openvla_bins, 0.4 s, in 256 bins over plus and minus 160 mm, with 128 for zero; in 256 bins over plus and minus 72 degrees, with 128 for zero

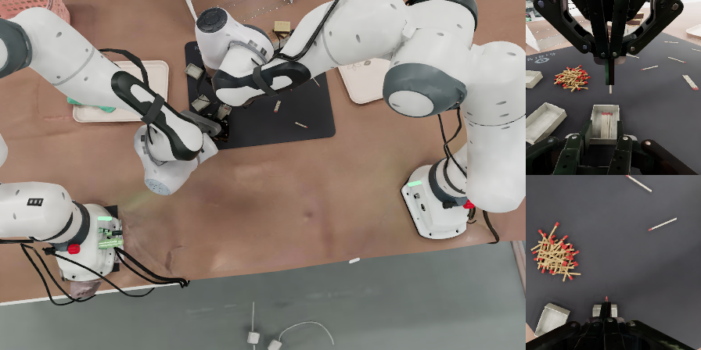R -107 -247 1075, 1 24 97, 91 40 -11, 1. L -136 -189 1105, 37 -64 67, 90 41 -11, 32. Camera 1040, -1 -25 -97

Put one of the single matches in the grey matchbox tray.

127 129 131 128 128 129 1 128 128 128 128 128 128 91
